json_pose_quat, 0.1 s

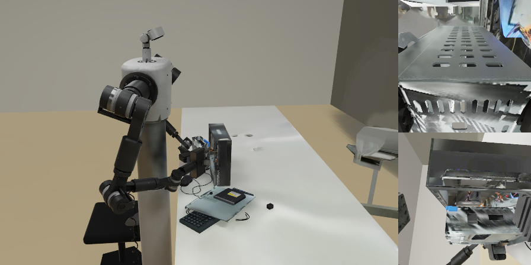R 291 69 236, 45 89 -5, 3 -7 -100, 79. L 216 295 107, 50 -86 12, 86 51 2, 52. Camera 425 -1715 1031, -9 93 -34, 99 10 0
{"right": {"position": [0.291, 0.069, 0.236], "rotation": [0.666, -0.708, 0.149, -0.179], "gripper": 0.079}, "left": {"position": [0.216, 0.295, 0.107], "rotation": [0.653, 0.335, 0.572, -0.366], "gripper": 0.052}}

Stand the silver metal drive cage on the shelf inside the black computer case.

{"right": {"gripper": 0.080}, "left": {"position": [0.217, 0.296, 0.108], "gripper": 0.011}}
